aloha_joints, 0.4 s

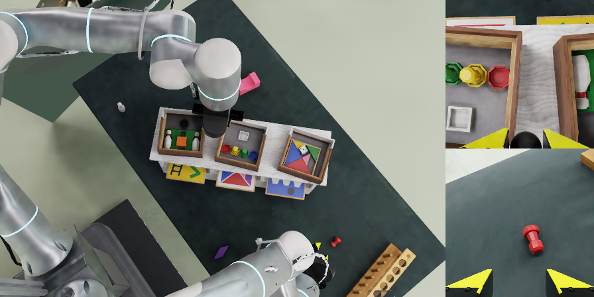R joints 53 -51 -70 108 89 75 -72, 667 -393 52, 73 18 -66, -8 -94 -34, 38. L joints -16 -46 -8 73 45 5 98, 623 67 241, -4 -4 -100, -69 72 0, 21. Camera 362 -313 1533, 17 23 -96, 81 -59 0
[-0.283, -0.811, -0.147, 1.276, 0.788, 0.089, 1.703, 0.25, 0.933, -0.886, -1.213, 1.890, 1.547, 1.308, -1.264, 0.45]

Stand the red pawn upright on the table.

[-0.264, -0.551, -0.100, 1.592, 0.815, 0.168, 1.611, 0.00, 0.935, -0.974, -1.228, 1.861, 1.651, 1.399, -1.680, 0.45]
